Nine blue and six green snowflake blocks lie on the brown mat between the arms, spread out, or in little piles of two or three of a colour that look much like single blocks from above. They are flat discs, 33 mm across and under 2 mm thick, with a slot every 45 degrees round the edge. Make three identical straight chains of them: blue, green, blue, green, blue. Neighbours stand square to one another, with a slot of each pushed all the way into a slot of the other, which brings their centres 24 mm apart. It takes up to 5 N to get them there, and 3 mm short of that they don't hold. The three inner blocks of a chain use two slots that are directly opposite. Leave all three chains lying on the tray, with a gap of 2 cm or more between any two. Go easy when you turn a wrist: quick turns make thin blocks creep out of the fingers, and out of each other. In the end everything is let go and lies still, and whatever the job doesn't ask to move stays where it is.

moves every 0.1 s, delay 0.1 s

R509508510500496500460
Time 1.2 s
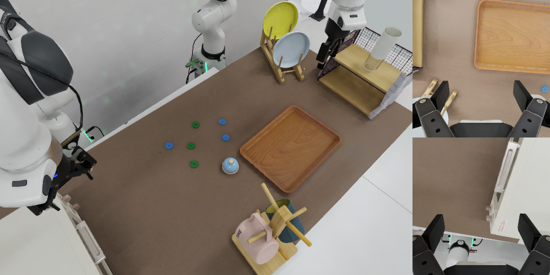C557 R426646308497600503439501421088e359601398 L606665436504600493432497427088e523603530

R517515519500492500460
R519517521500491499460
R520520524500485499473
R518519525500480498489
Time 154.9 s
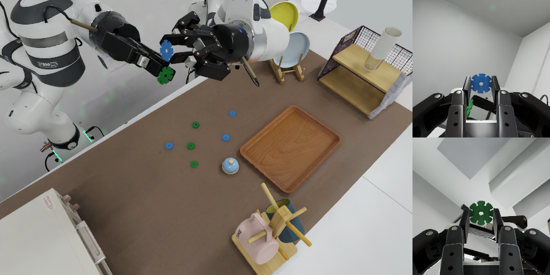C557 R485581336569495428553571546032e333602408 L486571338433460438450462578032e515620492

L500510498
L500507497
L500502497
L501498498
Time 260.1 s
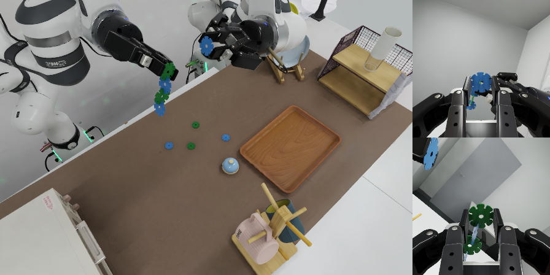C557 R486581336570494429447429454032e331603400 L501578348434463435442470576032e517611506

L472467492493502502490
L474468495493502501490
L474468497494502501490
L474469498494503501490
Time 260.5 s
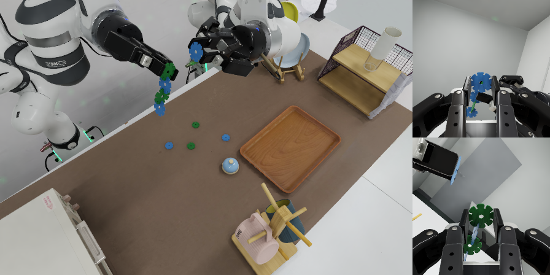C557 R486581336570494429447429454032e331603400 L497577343434462435442471576032e516614501

L475470499494503501490
L478471502494503501490
L479471502494503501490
L478471502495503501490
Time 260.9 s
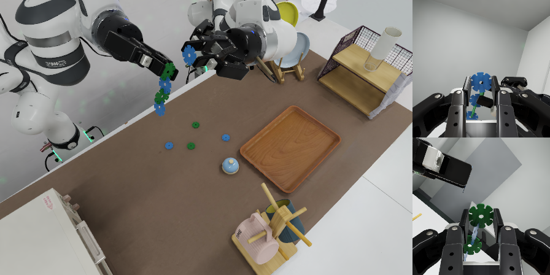C557 R486581336570494429447429454032e331603400 L494577341434461435442471576032e516616498

L477471502495503501490
L478471503495503501490
L479471506495503501490
L482472508495503501490
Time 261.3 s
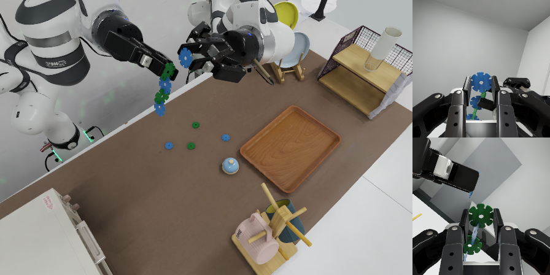C557 R486581336570494429447429454032e331603400 L493577339435461435441472576032e515617496

L483472509495503501490
L484472509495503501490
L484472510495503501490
L485475508496503501490
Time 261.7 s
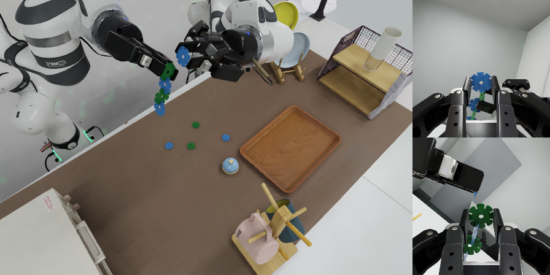C557 R486581336570494429447429454032e331603400 L491575339434460436442473577032e515617496

L490484506497502501490
L496492502
hold
L502501499
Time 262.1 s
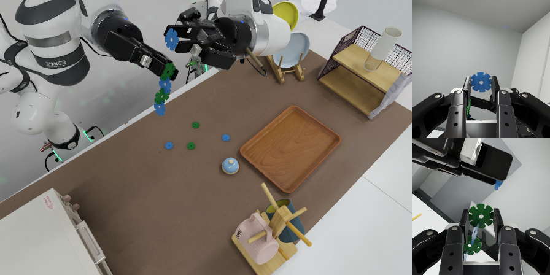C557 R486581336570494429447429454032e331603400 L488569341433458439443475579032e514617495

L502502499
hold
hold
L501499502
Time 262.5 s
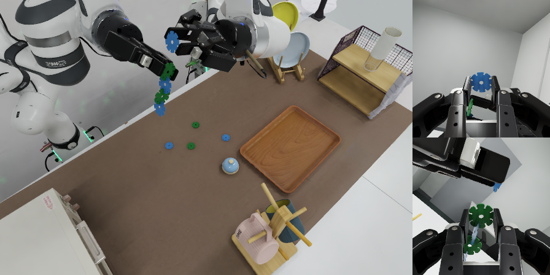C557 R486581336570494429447429454032e331603400 L488570340434457438443475578032e514618495

L501499502
L501499502
L501500502
hold
L500502501499499500490
L500504500
L499506499497498499490
L498509498496497499490
L498510498496496499490
L496511498497497498490
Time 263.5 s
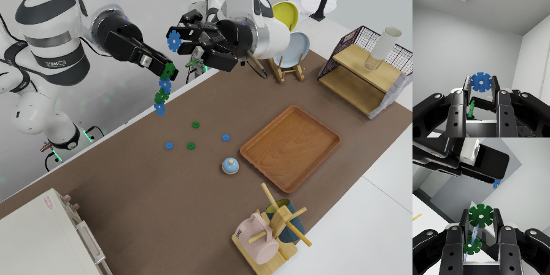C557 R486581336570494429447429454032e331603400 L489570340435456438443475578032e515618495

L495510499497497498490
L495509499497497498490
L495508500498497499490
L495507500
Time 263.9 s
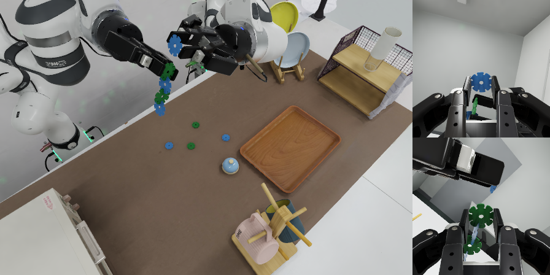C557 R486581336570494429447429454032e331603400 L489571339436455438441477577032e514618495

L496506501
L496506501
L496505501
L496505501
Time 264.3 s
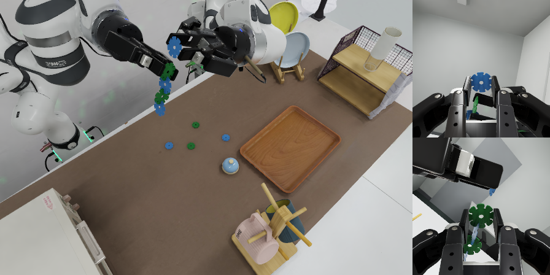C557 R486581336570494429447429454032e331603400 L489572339436454438441478577032e514618495

L498503502
L499501502
L500499502
L500498502
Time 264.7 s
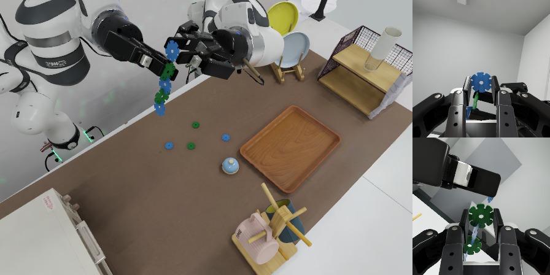C557 R486581336570494429447429454032e331603400 L488573339437454438440479577032e514618495

L500499502
hold
hold
hold
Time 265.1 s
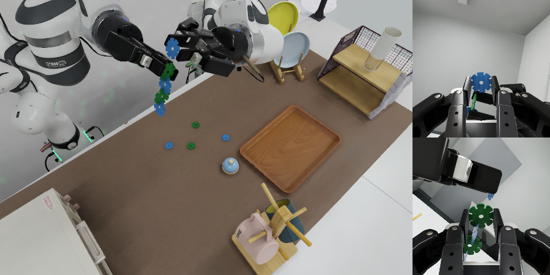C557 R486581336570494429447429454032e331603400 L488573340437455437439478576032e514617496

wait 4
L500500498
L500501497
L500501497
L500501497
L500501497
L500501497
L500501497
L500501497
L500501498
L500500498
hold
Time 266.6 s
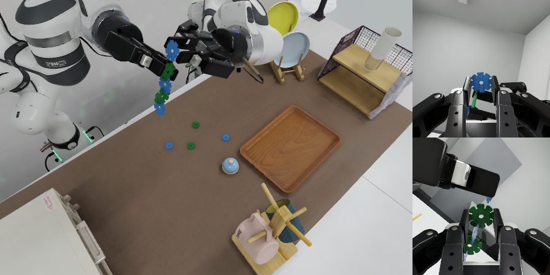C557 R486581336570494429447429454032e331603400 L488574339437455437439478576032e514617496

L500498499
L500498499
L500498499
hold
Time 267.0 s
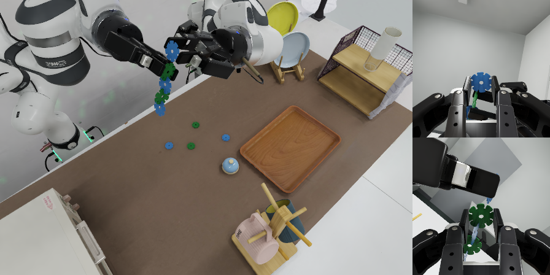C557 R486581336570494429447429454032e331603400 L488574339437455437439478576032e514617496

hold
hold
hold
hold
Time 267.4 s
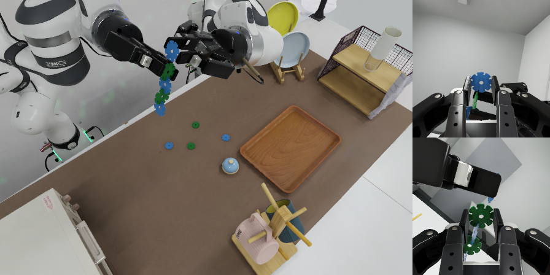C557 R486581336570494429447429454032e331603400 L488573339437455437439478577032e514617495

L500502500
L499503499
L499503499
L499503500
L500501500
hold
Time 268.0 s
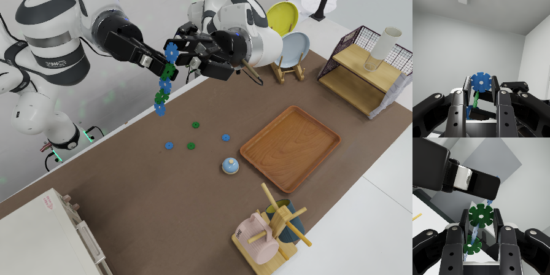C557 R486581336570494429447429454032e331603400 L487574338437455437439478577032e514618495

hold
L500501501
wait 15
L499501501
L499503501
L499504500
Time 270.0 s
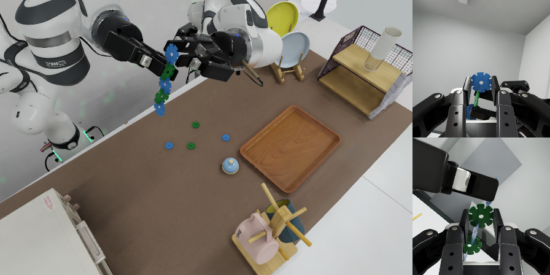C557 R486581336570494429447429454032e331603400 L487575338437455437439478576032e514618495

L498504500
L499503500
L499502500
hold
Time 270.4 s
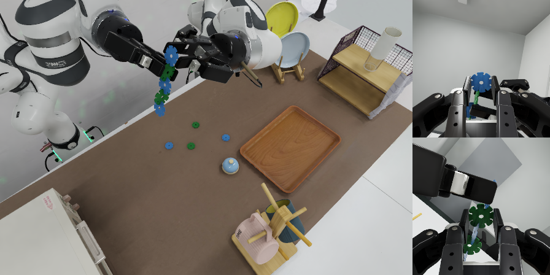C557 R486581336570494429447429454032e331603400 L487575338437455437439478577032e514618495

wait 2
L499504498
L498507496
L498507496
R501499501502500499490 L498509495
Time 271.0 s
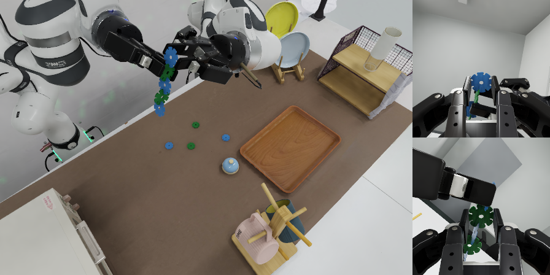C557 R485581336570494429447429454032e331603400 L487576338437454437439478576032e514618495

R501499501503499497490 L497511494
R501499501500500500490 L498510495
R501498501496500503490 L498509495
R501498501498500502490 L498508495
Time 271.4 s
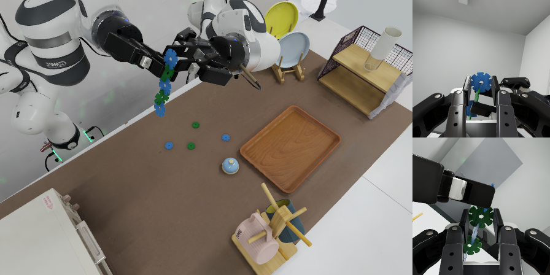C557 R485581336570494429447429453032e331603400 L487577338437454437439478576032e514618495

R501498501500500500490 L498508496
R501498501 L499505497
R501498501 L499502499
R501498501 L500499500
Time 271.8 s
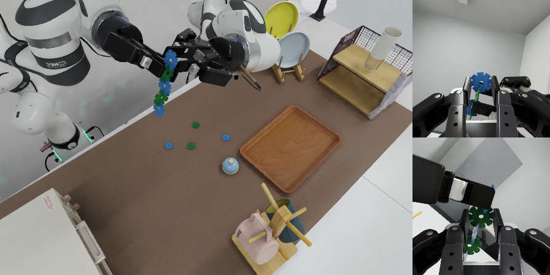C557 R485582335570495429448428454032e331603400 L487577338437454437439478576032e514618495

R501498501 L500498500
R501498501
R501498501
R501498501
R501498501
R501498501
R501498500
R501498500
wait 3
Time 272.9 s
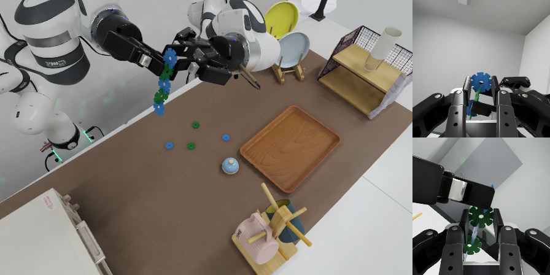C557 R485581336570495429447429453032e331603400 L486576338437454437439479577032e514618495

hold
L500502499
L500502499
L500502499
R501501499501500499490 L500504498
